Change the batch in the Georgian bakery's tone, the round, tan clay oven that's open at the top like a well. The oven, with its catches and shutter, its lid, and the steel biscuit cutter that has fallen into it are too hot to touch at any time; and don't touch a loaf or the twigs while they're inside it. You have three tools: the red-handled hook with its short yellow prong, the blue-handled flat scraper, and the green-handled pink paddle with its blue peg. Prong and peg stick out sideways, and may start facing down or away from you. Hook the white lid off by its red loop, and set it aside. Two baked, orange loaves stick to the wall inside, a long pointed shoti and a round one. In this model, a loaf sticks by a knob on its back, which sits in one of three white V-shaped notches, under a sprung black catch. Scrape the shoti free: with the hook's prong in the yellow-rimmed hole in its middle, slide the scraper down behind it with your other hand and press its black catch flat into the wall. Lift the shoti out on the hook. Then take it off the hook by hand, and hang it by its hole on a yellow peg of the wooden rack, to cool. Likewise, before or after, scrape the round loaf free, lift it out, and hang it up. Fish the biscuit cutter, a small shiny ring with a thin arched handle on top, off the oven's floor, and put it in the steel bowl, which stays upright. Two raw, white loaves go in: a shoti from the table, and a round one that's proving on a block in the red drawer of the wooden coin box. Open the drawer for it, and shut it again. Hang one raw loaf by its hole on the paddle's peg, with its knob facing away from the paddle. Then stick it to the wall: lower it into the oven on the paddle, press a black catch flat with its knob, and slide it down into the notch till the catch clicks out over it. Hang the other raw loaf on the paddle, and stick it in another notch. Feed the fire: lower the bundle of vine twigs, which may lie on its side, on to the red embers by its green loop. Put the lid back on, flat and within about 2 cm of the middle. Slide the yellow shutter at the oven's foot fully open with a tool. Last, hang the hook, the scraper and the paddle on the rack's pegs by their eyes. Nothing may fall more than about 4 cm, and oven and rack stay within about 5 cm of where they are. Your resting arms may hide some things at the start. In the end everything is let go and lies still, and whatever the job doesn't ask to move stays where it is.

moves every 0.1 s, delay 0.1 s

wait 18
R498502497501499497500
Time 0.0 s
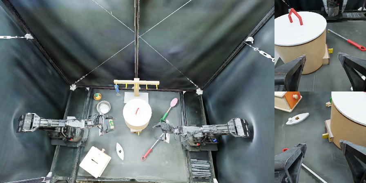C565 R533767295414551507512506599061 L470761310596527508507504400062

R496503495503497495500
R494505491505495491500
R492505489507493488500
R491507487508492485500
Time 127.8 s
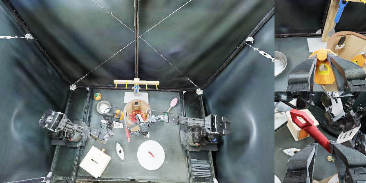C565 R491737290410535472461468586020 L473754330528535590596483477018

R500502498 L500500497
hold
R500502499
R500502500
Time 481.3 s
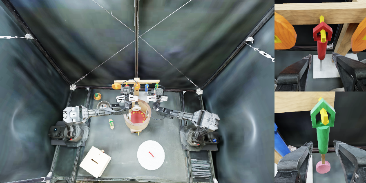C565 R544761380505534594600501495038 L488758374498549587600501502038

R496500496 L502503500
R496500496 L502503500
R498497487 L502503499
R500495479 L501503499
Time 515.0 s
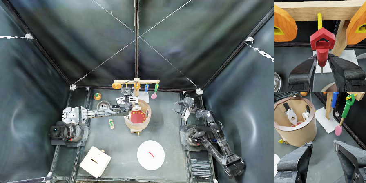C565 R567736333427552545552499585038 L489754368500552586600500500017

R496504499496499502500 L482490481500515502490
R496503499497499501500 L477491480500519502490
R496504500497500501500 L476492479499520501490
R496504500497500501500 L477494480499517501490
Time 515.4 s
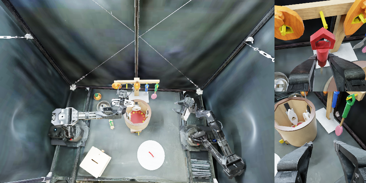C565 R568736334427552545552499585038 L483750361516552584598501481017

R495503500497499502500 L480497483499515501490
R496503499497499502500 L487501489500509501490
R496503499496499502500 L490502491500508501490
R496504500496499501500 L490503492500507502490
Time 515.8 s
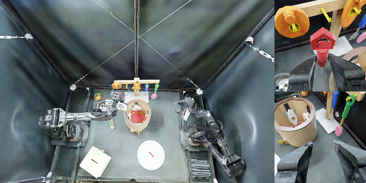C565 R567736333427551545552499586038 L477749357527552581595501468017

R496504500496499501500 L490502492500508502490
R496503500497500501500 L491502493499507502490
R496503501497500501500 L492503493499506501490
R496503500497499502500 L493503494499505501490
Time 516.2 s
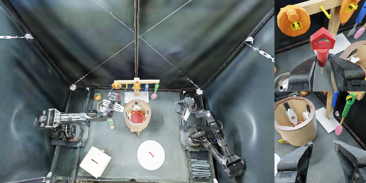C565 R568737333428552545552499585038 L475747355533552579592501461017

R495502499497499502500 L493504494500505502490
R495503500497499502500 L494505494500505502490
R496503500497499502500 L495506496500504502490
R496503500497499502500 L497505497
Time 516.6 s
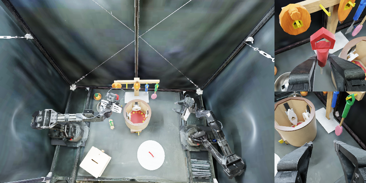C565 R567736333427551545551499586038 L473747353537552577590500457017

R496504500496500501500 L498506499
R496504500496500501500 L499506500
R496504500497499501500 L499506500
R495503499497499502500 L499506499
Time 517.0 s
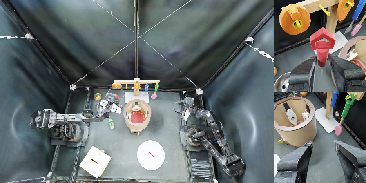C565 R568736333427552545552499585038 L473747353538552577590500456017

R495503499497499502500 L499506500
R495503499497499502500 L499507500
R496503500497499502500 L499507500
R496504499496499501500 L499507500
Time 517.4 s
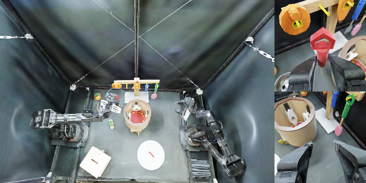C565 R567736333427551545552499586038 L473747353538552577590500456017

R496504499496500501500 L499506499
R496504500497500501500 L499506499
R495503500497499502500 L498505500
R495503499497499502500 L499505500
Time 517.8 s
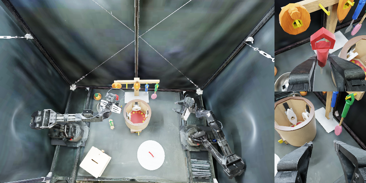C565 R568736334427552545552499585038 L472747353537552577590501456017

R495503499496499502500 L499505500
R496504499497499501500 L495502496499503501490
R496504499497499501500 L491499493499505500490
R496503499497499501500 L486498488499509500490
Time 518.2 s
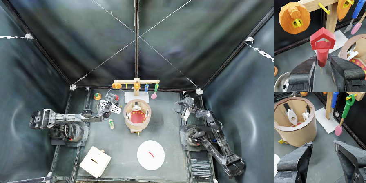C565 R567736333427551545552499585038 L471747352539552575588501453017

R496503499497499501500 L484500484499513500490
R496503499496499502500 L478501479499517501490
R495503499496499502500 L473502476499520501490
R496503500497500502500 L471503473499521501490
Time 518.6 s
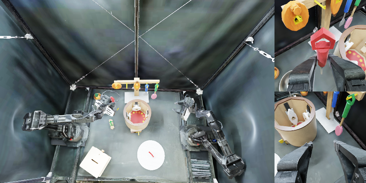C565 R567736333427552545552499586038 L464744345554552566577501437017

R496503500497500501500 L470505472498520501490
R496503500497499501500 L480507482498513501490
R495503499497499502500 L481508480498513501490
R495503499497499502500 L479510475498516501490
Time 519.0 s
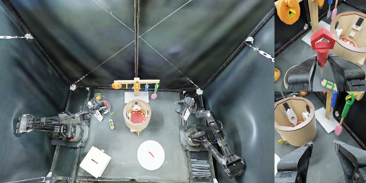C565 R567736333427552545552499585038 L455744337566552554562501422017

R495503499497499502500 L483510479498512501490
R495503499497499501500 L484513478497513501490
R496503499497499501500 L483516473498516502490
R496503500497499502500 L488514479498512501490
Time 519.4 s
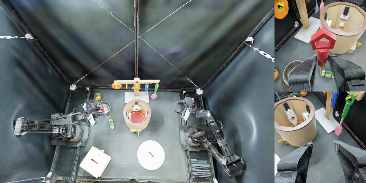C565 R568736334427552545552499585038 L447746328576552540545502411017

R496503499497499502500 L493517479497511500490
R496503500497500502500 L496520478497513500490
R496504500496500501500 L498517484498509500490
R496504499496499501500 L501520491497504500490
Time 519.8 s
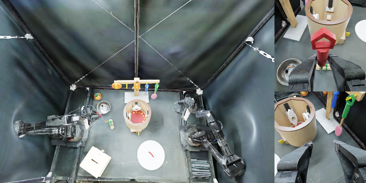C565 R568736334427552545552499585038 L444750321581551529533501405017

R496503499497499501500 L503522494498503501490
R495503499497499502500 L504521496498503502490
R495503499497499502500 L504520498498502502490
R495503500497499502500 L503517501
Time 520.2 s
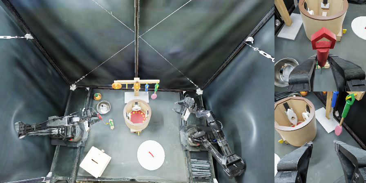C565 R567736333427552545552499585038 L444754319582551525529501404017

R495503500497499502500 L503517502498499502490
R496503499497499501500 L503516502498499503490
R496504499497499501500 L503517502498499504490
R496504499497499501500 L503515502498499503490
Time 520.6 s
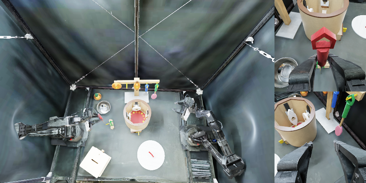C565 R567736333427552545552499586038 L445758319582552525529500404017

R495503499497499502500 L502512502499499503490
R496503499497499502500 L502509501
R495503499497499502500 L502507501499500501490
R496504500496500501500 L502505499
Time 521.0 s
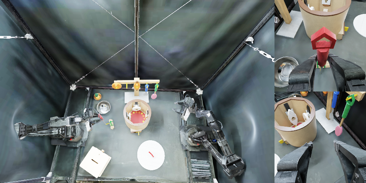C565 R567736333427551545552499586038 L445759320582552525529501404017

R496504500496500501500 L502504499
R496503499497499501500 L502504500
R495503499497499502500 L502504501
R495503499497499502500 L502504501
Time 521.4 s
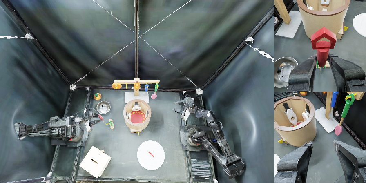C565 R568736334427552545552499585038 L445759320582552525529501404017

R495503499497499502500 L502504501
R495503499497499501500 L502504501
R495503499497499501500 L502504501
R495503499497499502500 L502504501
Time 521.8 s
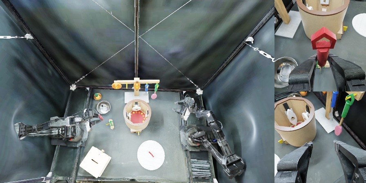C565 R568736334427552545552498585038 L445759320582552525528501404017

R495503499497499502500 L502504501
R496503499497499502500 L502504501
R496504499496499502500 L502504500
R496503499496499502500 L502504501
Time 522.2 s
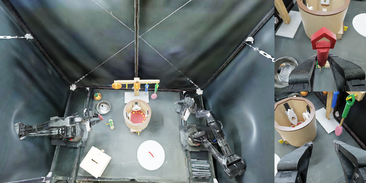C565 R567736333427551545552499586038 L445759320582552525528501404017

R496504500496500501500 L502504501
R496504500497500501500 L502504501
R496503500497499501500 L502504501
R495503499497499502500 L502504501
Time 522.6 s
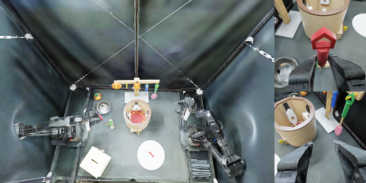C565 R567736333427552545552499585038 L445759320582552525528501404017

R496503499497499502500 L502503501
R496503499497499502500 L502504501
R496503500497499501500 L502504501
R496504500497500501500 L502504501
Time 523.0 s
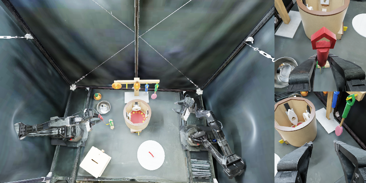C565 R567736333427551545552499586038 L445759320582552525528501404017

R496504500497500501500 L501504501
R496503499497499502500 L501504501
R495503499496499502500 L501503501
R496503499496499502500 L501503500
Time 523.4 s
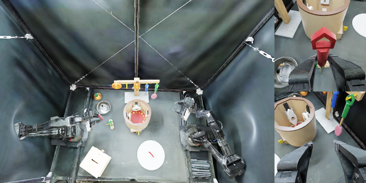C565 R567736333427552545552499586038 L445759320582552525529500404017

R496503499497499501500 L501503500
R496503500497500501500 L501503500
R496503500497500502500 L501503500
R495503499497499502500 L501503499
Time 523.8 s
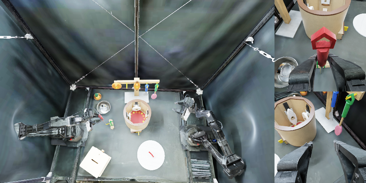C565 R568736334427552545552498585038 L445759320581552525529501404017

R495503499497499502500 L501502500
R496503499497499502500 L501503500
R496504499497499501500 L501503500
R496504499496499501500 L501503500
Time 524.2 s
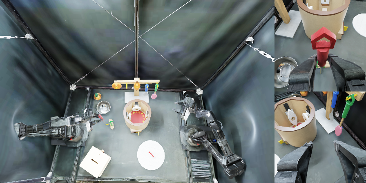C565 R567736333427551545552499585038 L445759320582552525529501404017

R496504499497499501500 L501503500
R496503499497499501500 L501502500
R496503500497499502500 L501502500
R496503500497499502500 L501502500
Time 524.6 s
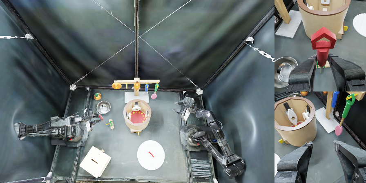C565 R567736333427552545552499586038 L445759320582552525529501404017

R496503500497500502500 L501502500
R496504500496500501500 L501502500
R496504500496500501500 L501502500
R495504499496499502500 L501503500
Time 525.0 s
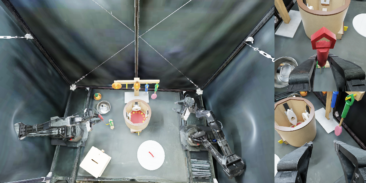C565 R568736334427552545552499585038 L445759320581553525529501404017

R495503499497499502500
R495503499497499501500
R495504499497499501500
R495503499497499501500
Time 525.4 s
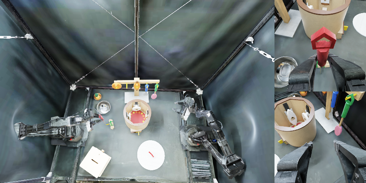C565 R568736334427552545552498585038 L446760320581553525529500404017

R496503499497499502500
R496503499496499502500
R495503499496499502500
R496503500497499502500
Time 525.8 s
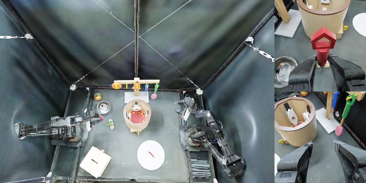C565 R567736333427552545552499586038 L446760320581553525529500404017

R496503500497499501500
R496504500497500501500
R496504500496500501500
R495503499497499502500
